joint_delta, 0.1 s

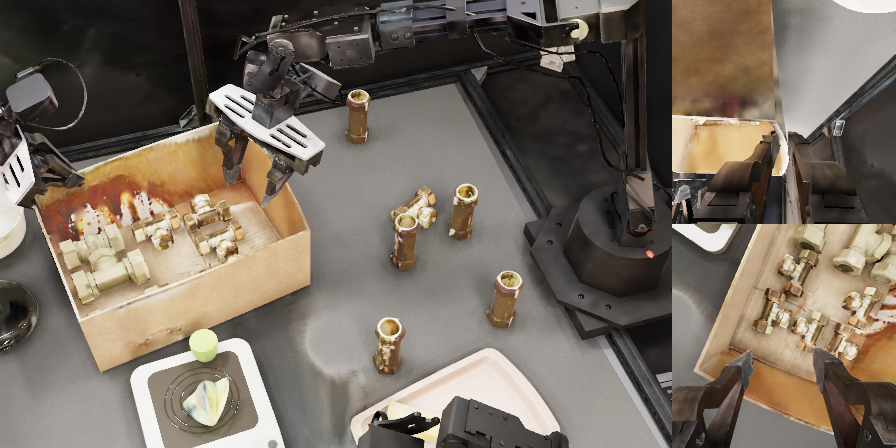R joints -21 15 -3 6 66 120, 151 -15 160, -5 25 -97, 80 59 11, 47. L joints 61 -6 43 122 -36 -86, 271 194 122, 14 -67 -73, 98 19 1, 6. Camera -609 108 1022, 61 -19 -77, -29 -96 0

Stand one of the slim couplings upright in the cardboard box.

R474394668479483370499 L502506501514499500494
